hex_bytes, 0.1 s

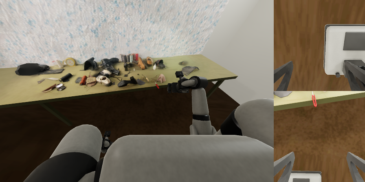R 281 452 464, -1 79 62, 100 0 1, 89. L -230 816 156, -1 100 9, 100 1 0, 89. Base. Camera 693, 0 71 70, 100 0 0

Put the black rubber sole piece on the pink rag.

8008008008008008000238008008008008008000248417FB817
